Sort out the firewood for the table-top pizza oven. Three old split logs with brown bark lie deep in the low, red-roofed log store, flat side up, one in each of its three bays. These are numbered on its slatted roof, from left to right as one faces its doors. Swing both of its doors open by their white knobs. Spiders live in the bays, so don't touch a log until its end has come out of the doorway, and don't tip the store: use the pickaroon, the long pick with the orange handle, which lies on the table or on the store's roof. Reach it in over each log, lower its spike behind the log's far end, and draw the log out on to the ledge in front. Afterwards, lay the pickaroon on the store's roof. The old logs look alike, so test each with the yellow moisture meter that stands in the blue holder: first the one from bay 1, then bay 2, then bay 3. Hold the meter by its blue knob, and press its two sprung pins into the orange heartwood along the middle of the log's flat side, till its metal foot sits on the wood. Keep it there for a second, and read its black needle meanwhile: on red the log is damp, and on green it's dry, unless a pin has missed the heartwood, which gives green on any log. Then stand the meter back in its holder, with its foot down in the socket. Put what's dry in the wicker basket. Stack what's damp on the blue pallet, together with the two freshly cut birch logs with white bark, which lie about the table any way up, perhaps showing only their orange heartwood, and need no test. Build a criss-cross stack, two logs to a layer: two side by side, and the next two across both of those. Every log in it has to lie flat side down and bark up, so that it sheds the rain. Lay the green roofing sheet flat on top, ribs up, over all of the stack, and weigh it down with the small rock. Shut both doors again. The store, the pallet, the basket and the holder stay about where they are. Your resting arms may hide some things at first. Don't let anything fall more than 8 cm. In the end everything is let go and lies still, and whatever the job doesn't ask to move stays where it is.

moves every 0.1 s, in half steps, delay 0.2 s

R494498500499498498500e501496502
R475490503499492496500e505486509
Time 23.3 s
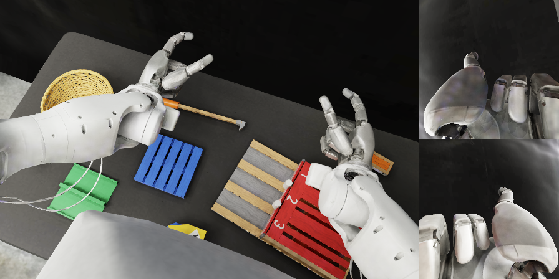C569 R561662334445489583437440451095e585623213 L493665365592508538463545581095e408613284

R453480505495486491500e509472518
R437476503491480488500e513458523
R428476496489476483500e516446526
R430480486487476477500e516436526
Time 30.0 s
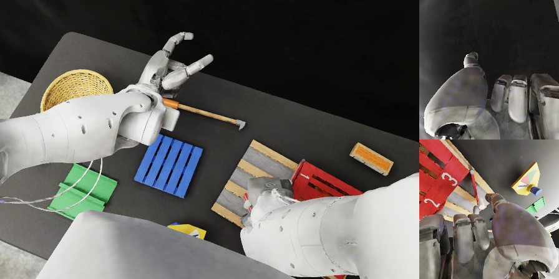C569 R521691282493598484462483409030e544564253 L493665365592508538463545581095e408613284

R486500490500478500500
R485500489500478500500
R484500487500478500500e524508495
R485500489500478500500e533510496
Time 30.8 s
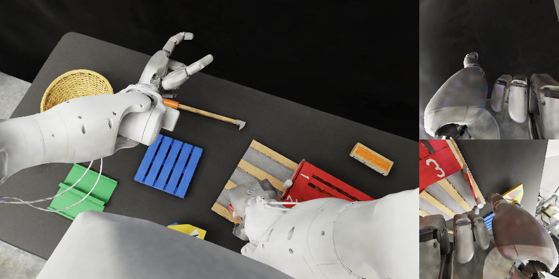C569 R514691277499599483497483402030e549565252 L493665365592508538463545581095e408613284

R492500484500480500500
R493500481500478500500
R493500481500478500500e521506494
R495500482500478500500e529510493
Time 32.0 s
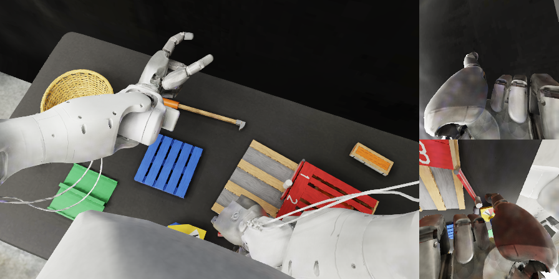C569 R511691266508599485546483413030e558567249 L493665365592508538463545581095e408613284

R503500486500484500500e534510487
R504502488500488500500
R500486496500494500500
R499472503500496500500
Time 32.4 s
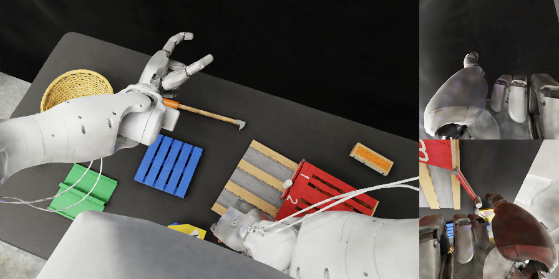C569 R511691264509599486553483417030e561568248 L493665365592508538463545581095e408613284

R501468504e519480482
R501466502e523480481
R501480502
R501496502
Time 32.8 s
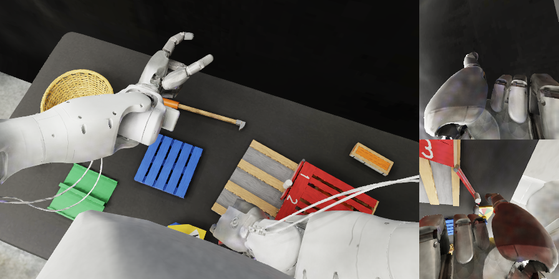C569 R511684263510598486555483418030e563564246 L493665365592508538463545581095e408613284

hold
hold
R504502511e502502499
R516506537502502506500e506506500
R532508567505502509500e512514498
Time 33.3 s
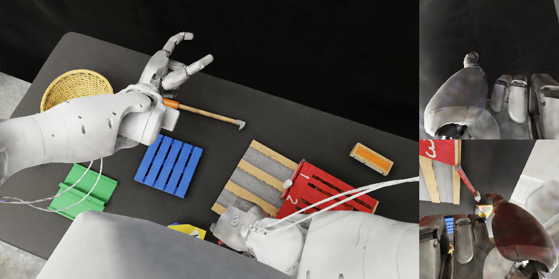C569 R512684264510599486555483418030e565564244 L493665365592508538463545581095e408613284

R551510590508502510500e518520497
R570508600509500512500e518524497
R585504598512496508500e519524495
R591500587513494506500e519524495
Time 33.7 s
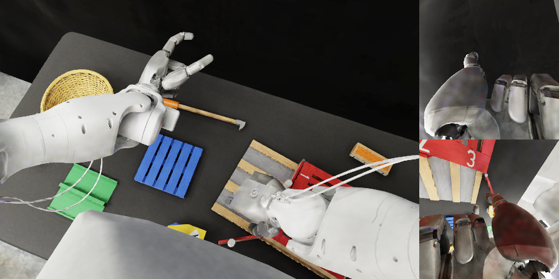C569 R523686283502600491556492417030e567567244 L493665365592508538463545581095e408613284

R590498568510492503500e516522496
R574498549508494499500e511518496
R545498528506496500500e507510497
R516500509e504504499
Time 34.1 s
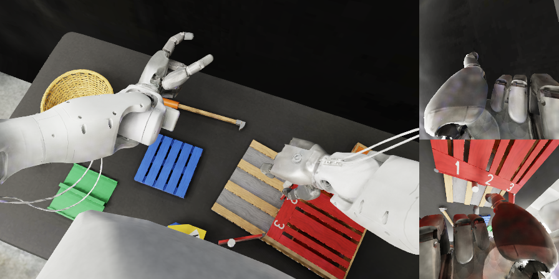C569 R541685298500600499560499420030e570571243 L493665365592508538463545581095e408613284

hold
hold
hold
hold
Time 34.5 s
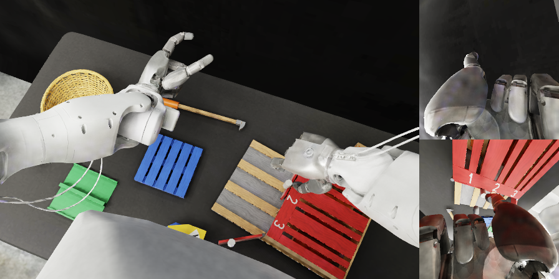C569 R543685299500600500560500420030e571572243 L493665365592508538463545581095e408613284

R502510499
R503520497
R503520497
R502516499
R498516501
R496516501500502500500
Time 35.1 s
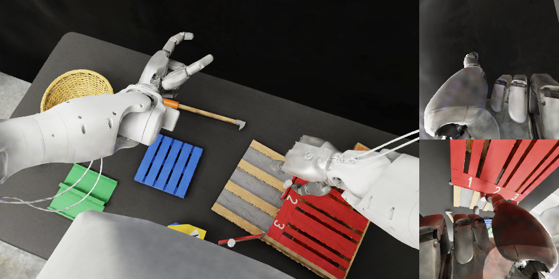C569 R543689299500600500561500420030e571575244 L493665365592508538463545581095e408613284

R490508508500510500500
R484502515500516500500
R481500518500516500500
R481502518500518500500
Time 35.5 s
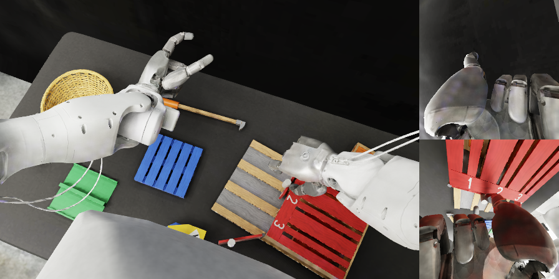C569 R542691300500600500557500418030e570577245 L493665365592508538463545581095e408613284

R484502519500520500500
R486504518500522500500
R486504520500522500500
R487504522498522501500
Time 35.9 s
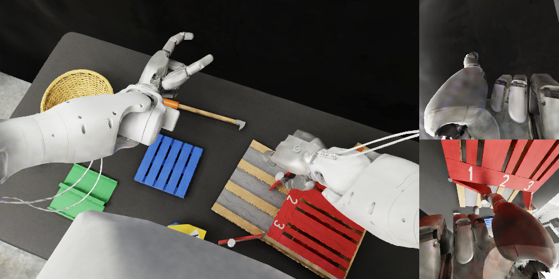C569 R539691304500600500544501410030e568577246 L493665365592508538463545581095e408613284

R490502523500522500500
R493502522499522498500
R494500524499522498500
R495500526500522500500
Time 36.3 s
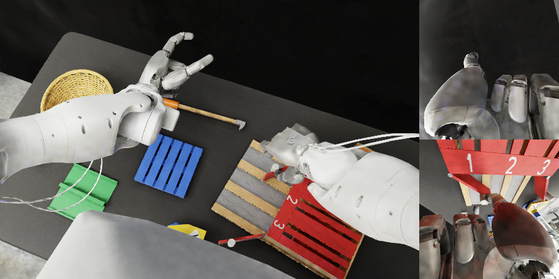C569 R536692310500600500526500404030e567579247 L493665365592508538463545581095e408613284

R497500525500522500500
R500502523500522500500
R501502525500520500500
R503500525500520500500
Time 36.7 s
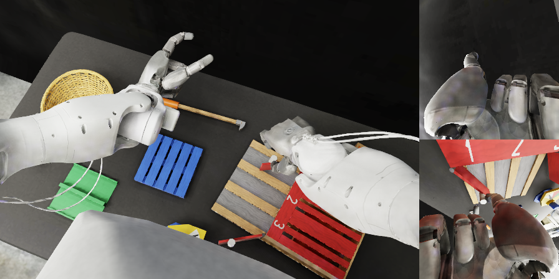C569 R535692314500600500512500401030e565580248 L493665365592508538463545581095e408613284

R505500524500522500500
R507500523500522500500
R509502522500522500500
R509502522500522500500
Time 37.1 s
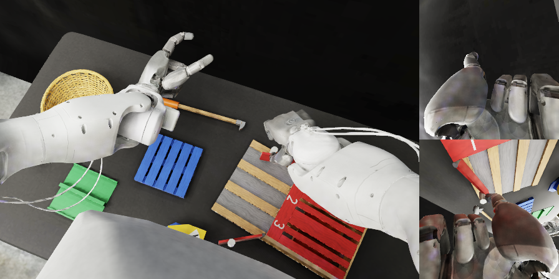C569 R537692320500600500494500400030e564583249 L493665365592508538463545581095e408613284

R510500520500520500500
R512500521500520500500e504518499
R516502520500520500500e504520499
R517502517500520500500
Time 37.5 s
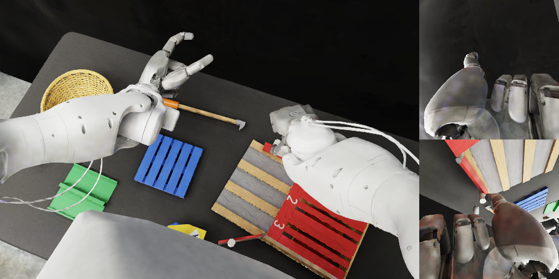C569 R539692325500600500480500402030e563585250 L493665365592508538463545581095e408613284

R517500517498520501500
R517500517498520501500
R520502514499522498500
R520502512499520498500
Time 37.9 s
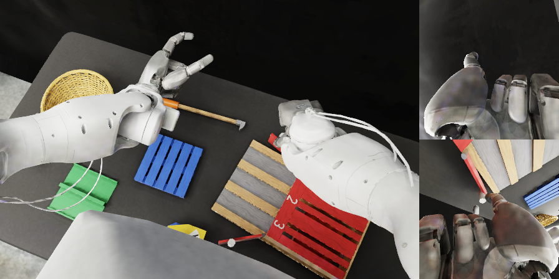C569 R543692329499600500464500407030e562588250 L493665365592508538463545581095e408613284

R520502512500520500500
R521500511500520500500
R523500509500520500500
R522500507500520500500
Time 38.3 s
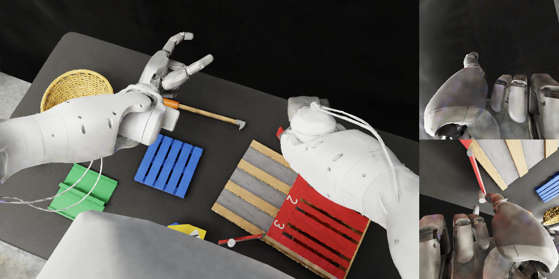C569 R548692332500600500450500414030e562590250 L493665365592508538463545581095e408613284

R512502504500512500500
R509496501500508500500
R509488501500510500500
R505466502500506500500
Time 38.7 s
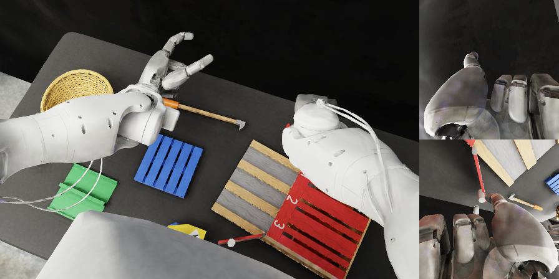C569 R551692333500600500441500419030e562590250 L493665365592508538463545581095e408613284

R500450500e500450500
R501452502e496450501
R499460503
R500480500
